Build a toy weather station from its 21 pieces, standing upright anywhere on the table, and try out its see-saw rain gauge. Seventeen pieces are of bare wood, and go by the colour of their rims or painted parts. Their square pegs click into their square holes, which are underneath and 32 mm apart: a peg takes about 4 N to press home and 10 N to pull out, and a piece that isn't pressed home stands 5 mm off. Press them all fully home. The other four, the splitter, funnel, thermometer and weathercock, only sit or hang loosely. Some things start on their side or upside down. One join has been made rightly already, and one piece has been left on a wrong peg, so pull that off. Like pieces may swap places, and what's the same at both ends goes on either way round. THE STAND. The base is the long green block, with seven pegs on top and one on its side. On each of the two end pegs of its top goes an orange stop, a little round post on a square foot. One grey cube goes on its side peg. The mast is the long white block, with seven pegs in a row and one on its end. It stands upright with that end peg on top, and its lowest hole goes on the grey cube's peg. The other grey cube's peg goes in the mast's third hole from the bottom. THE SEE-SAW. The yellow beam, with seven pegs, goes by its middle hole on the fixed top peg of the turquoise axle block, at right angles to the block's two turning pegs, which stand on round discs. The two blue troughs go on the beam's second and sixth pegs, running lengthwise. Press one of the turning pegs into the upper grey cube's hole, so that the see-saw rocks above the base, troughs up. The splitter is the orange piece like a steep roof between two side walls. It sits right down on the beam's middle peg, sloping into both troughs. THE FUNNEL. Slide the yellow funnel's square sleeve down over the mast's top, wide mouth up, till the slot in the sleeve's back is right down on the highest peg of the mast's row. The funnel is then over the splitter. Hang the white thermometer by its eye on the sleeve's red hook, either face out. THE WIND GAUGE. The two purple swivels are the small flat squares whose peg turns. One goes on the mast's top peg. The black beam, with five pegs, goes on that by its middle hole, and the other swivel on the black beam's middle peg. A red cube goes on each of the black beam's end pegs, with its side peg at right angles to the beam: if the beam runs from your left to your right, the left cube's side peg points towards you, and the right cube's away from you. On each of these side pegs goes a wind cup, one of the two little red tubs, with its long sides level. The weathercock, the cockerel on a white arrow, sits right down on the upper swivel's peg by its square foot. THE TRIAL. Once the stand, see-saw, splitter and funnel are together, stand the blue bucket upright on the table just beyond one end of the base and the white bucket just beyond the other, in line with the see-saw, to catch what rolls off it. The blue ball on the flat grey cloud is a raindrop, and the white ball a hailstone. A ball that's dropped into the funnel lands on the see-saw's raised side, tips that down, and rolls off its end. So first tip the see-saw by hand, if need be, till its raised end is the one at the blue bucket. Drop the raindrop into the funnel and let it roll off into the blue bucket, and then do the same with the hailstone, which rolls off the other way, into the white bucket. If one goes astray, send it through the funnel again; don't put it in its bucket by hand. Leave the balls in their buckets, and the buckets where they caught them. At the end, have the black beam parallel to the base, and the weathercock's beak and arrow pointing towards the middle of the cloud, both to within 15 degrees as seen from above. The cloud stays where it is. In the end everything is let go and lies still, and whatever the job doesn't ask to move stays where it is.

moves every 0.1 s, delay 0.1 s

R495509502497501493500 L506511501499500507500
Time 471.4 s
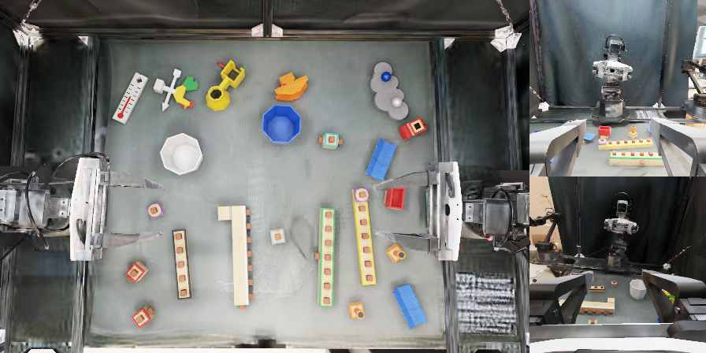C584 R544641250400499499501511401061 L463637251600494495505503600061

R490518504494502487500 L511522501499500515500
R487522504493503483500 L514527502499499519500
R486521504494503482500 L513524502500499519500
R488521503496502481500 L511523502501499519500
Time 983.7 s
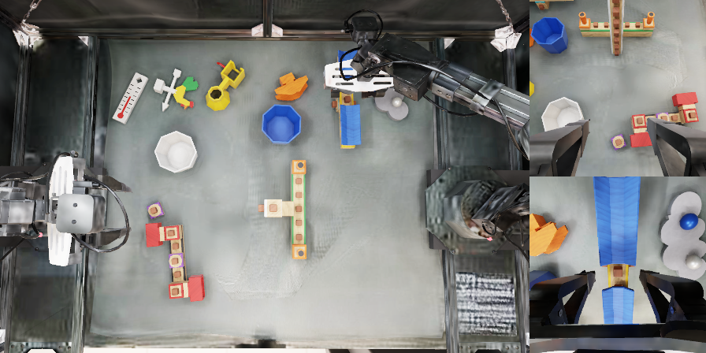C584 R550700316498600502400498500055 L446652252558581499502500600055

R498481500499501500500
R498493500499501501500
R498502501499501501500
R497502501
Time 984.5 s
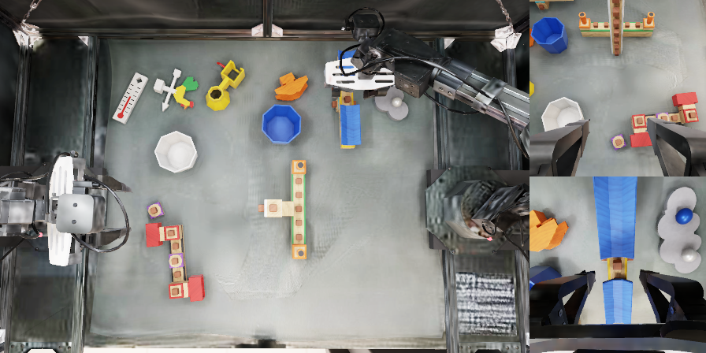C584 R550697315500600500400500501055 L446652252558581499502500600055

R500508501
R500516502500499500500
R500523503
R500527503
R501522502
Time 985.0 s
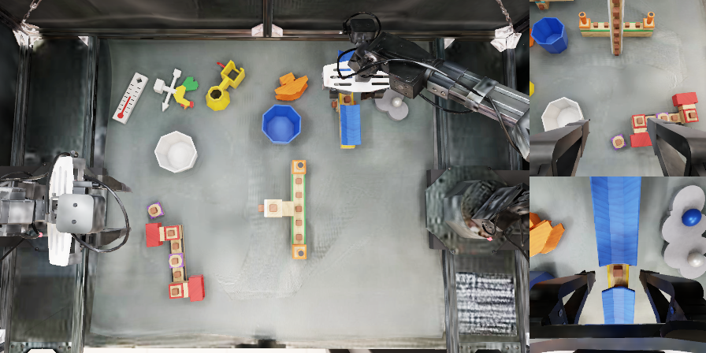C584 R550703315500600499400500501055 L446652252558581499502500600055

R501517501
R501508501501499500462
R500503500500499500462
R501501500500499500476
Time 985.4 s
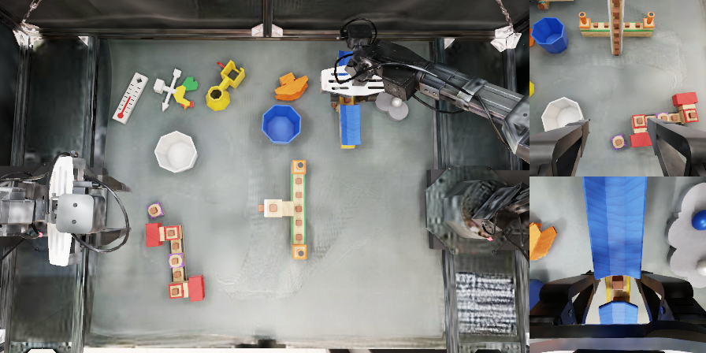C584 R550709316499600500400499501037 L446652252558581499502500600055

R500500500500499500487
R500500500500499500487
R500500500500499500487
hold
hold
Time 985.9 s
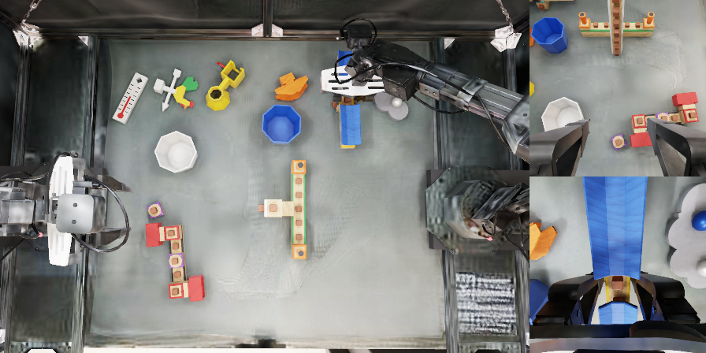C584 R550709316499600500400499501031 L446652252558581499502500600055

hold
hold
R497489503501500502490
R495478506503500503490
R495470505503500503490
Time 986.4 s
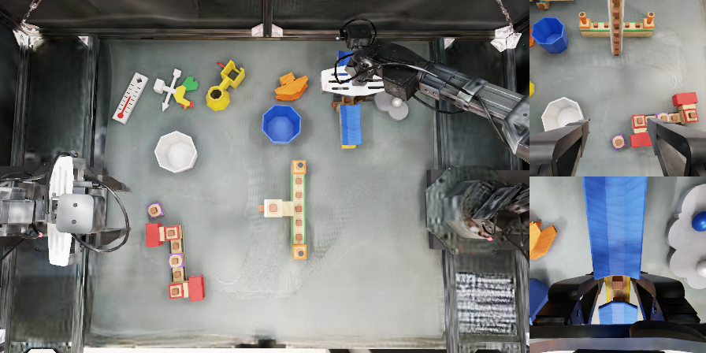C584 R550708316500600499400500500031 L446652252558581499502500600055

R494464506503500503490
R497480501501500501490
R500497498500499500490
R500505499
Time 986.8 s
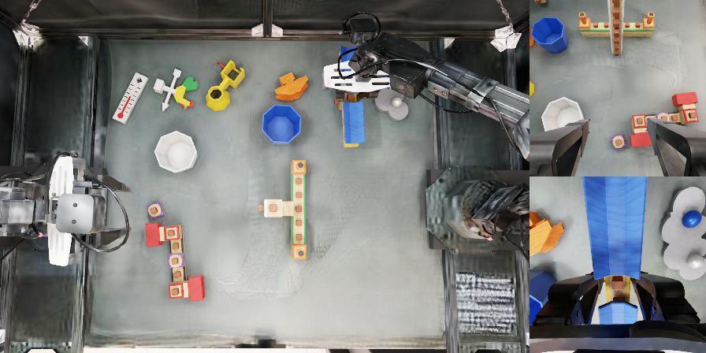C584 R550702315499600499400499500031 L446652252558581499502500600055

R500509499
R499506499
R499503500
hold
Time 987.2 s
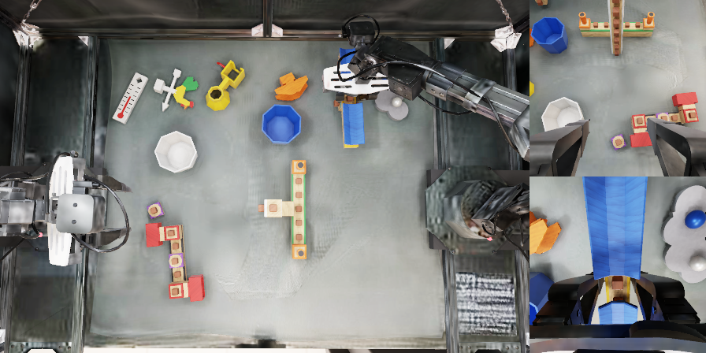C584 R550705315499600500400499499031 L446652252558581499502500600055

hold
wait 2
R499502500
R498505500501501500490
R498507500
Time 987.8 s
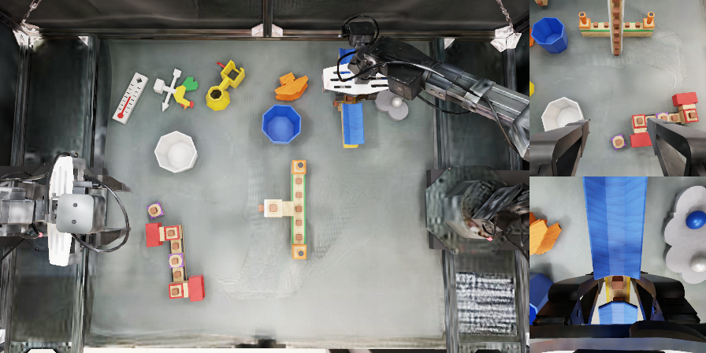C584 R550705316499600500400499499031 L446652252558581499502500600055

R498508499502502499490
R498508498
R498507498
R499505498
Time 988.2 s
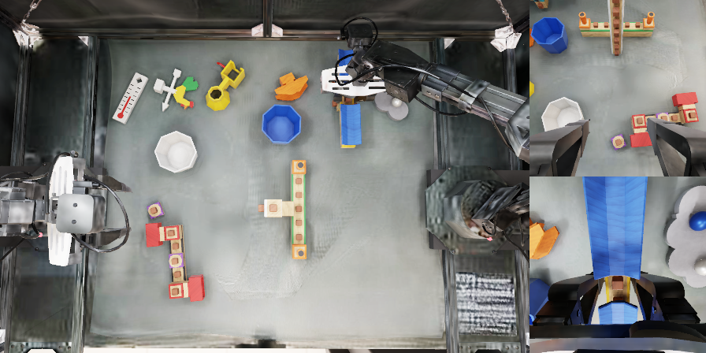C584 R550708316499600502400499501031 L446652252558581499502500600055

R499502499
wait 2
R499500498
hold
R500500499500501500525
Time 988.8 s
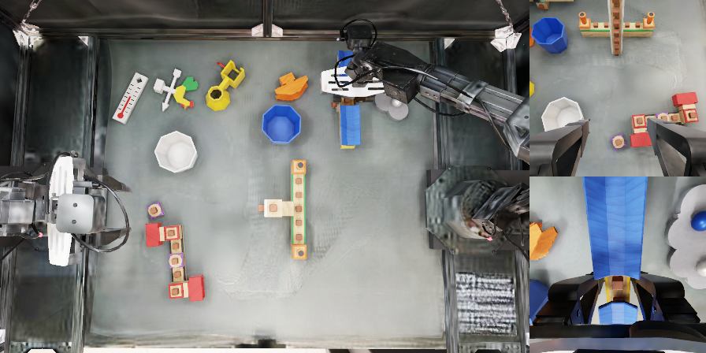C584 R550709316500600502400500501031 L446652252558581499502500600055

R500501498499500500525
R499500499500500500518
hold
hold
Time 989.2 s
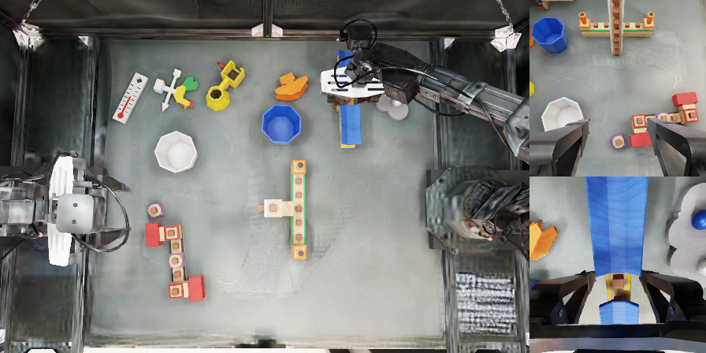C584 R550709316500600502400500501055 L446652252558581499502500600055

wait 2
R497490503501500502500
R494480506502500503500
R495470505502500503500
R495464506503500503500
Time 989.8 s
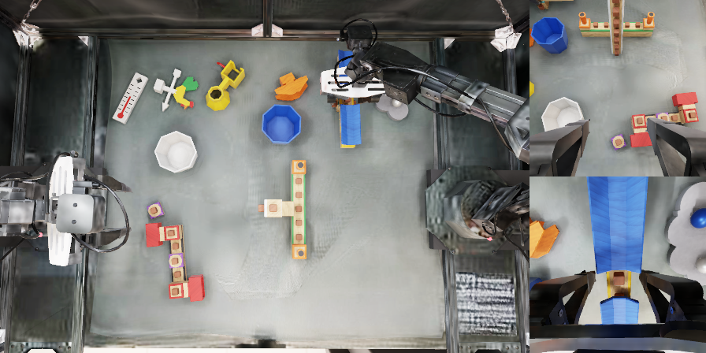C584 R550706315499600502400499501055 L446652252558581499502500600055

R497467504501500502500
R499470504
R499476504499500501500
R500481504
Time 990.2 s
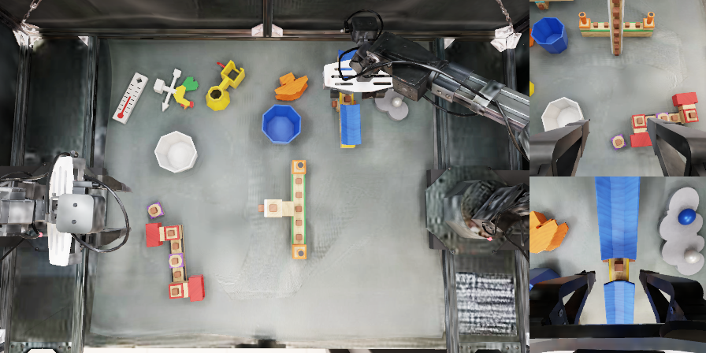C584 R550698315499600501400499501055 L446652252558581499502500600055

R500493504499500501500
R501504504
R500504504
R501503503
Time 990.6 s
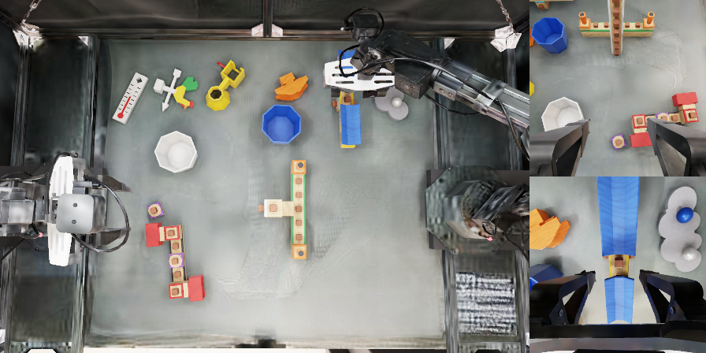C584 R550697315499600500400499501055 L446652252558581499502500600055

R502501503
R502500503
R502500503
R502500502
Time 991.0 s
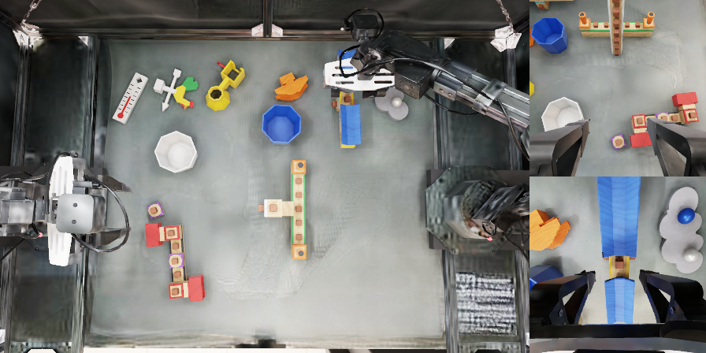C584 R550697315499600500400499501055 L446652252558581499502500600055

hold
hold
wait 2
R500508501
R499516502
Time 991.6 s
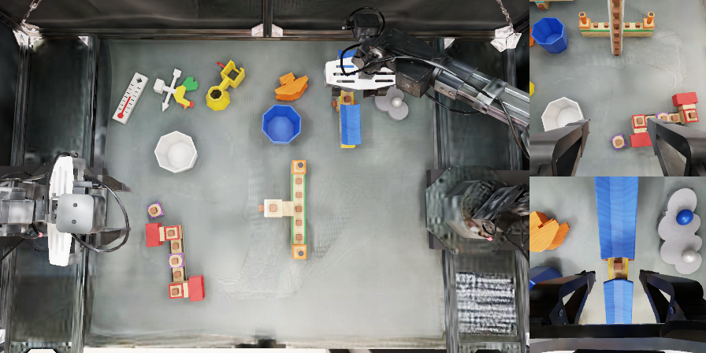C584 R550698315499600500400499501055 L446652252558581499502500600055

R500524502500500499500
R501528502
R501523501
R501518500
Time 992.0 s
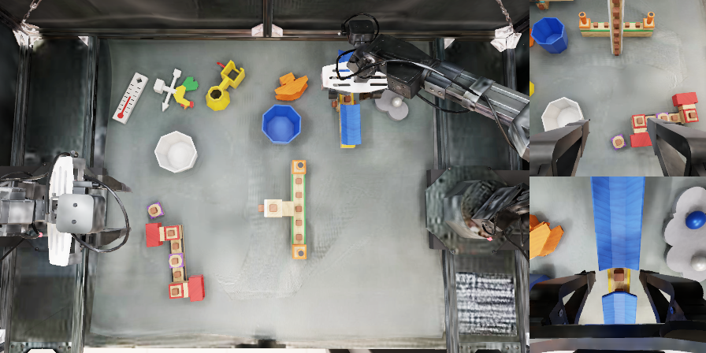C584 R550705316499600500400499501055 L446652252558581499502500600055

R501510500500500500463
R502505500500500500463
R501502500500500500476
R501501499500500500487
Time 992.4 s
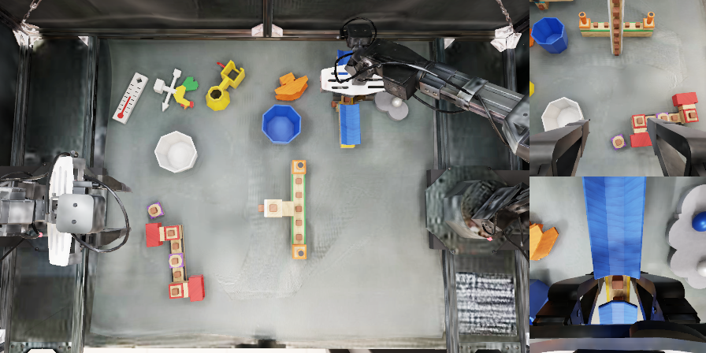C584 R550708316499600500400499501031 L446652252558581499502500600055

R501501499500500499487
R501501499500500499487
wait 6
R498490503501500501490
R496479505502500502490
R495470505503499503490
R493463506503499504490
R496478502502499502490
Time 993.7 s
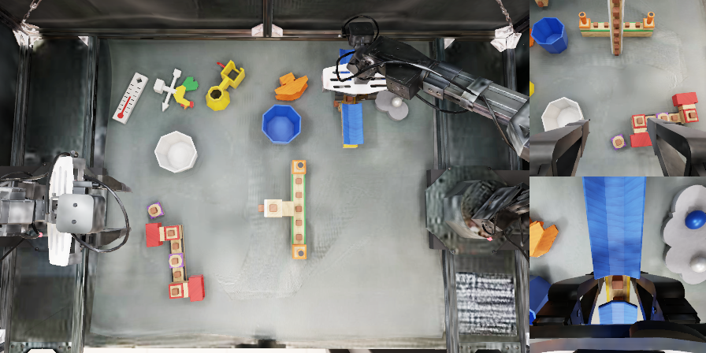C584 R551705316500600500400500500031 L446652252558581499502500600055

R499495498500499500490
R498504498
R497508499
R497506500
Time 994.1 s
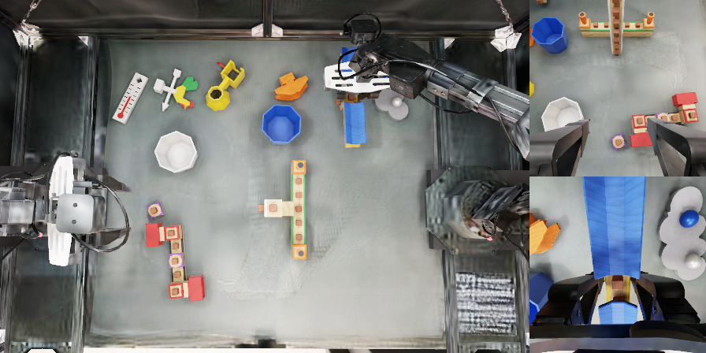C584 R551703315501600499400501500031 L446652252558581499502500600055

R497502500
R497499500
R497498500
R497498500
